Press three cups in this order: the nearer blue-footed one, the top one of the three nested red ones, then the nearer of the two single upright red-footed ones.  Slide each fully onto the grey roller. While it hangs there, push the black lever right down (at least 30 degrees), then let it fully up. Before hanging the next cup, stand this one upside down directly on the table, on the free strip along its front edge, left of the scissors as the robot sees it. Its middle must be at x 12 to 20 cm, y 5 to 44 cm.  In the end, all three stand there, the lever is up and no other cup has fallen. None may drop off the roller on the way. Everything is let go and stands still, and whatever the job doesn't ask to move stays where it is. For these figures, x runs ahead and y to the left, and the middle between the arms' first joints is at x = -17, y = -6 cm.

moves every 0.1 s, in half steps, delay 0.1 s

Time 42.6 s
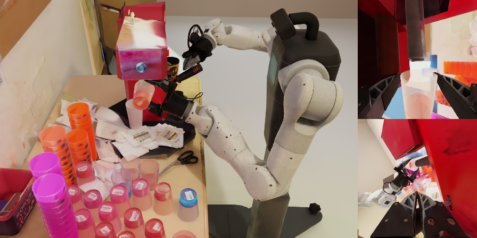C537 R505671553445524420428535560000e617666596 L466663506410463521462593502071e566697427

L501502506
L501502504
L501502504
L501500504
L501500504
hold
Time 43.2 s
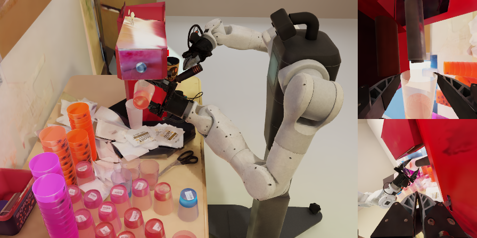C537 R505671553445524420428535560000e617666596 L466663507410463521462593501071e566697428

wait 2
L501500514e503504514
L499500545e509510553
L498500580e519514596
L497502596e526508619
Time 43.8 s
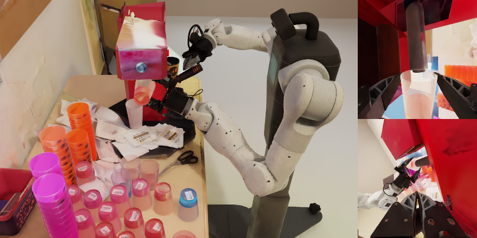C537 R505671553445524420428535560000e617666596 L466662514410462522461592501071e567698435

L499504594e527498613
L498506564e519494576
L498506523e510496529
L496506501
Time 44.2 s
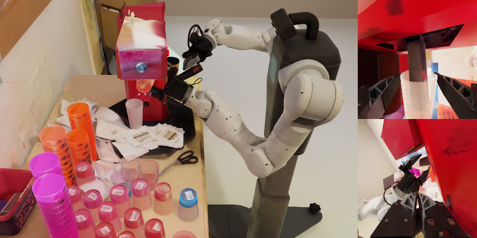C537 R505671553445524420428535560000e617666596 L467662530410463522462592502071e571698454

L497502496
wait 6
L500500502
L501500506
L502500508
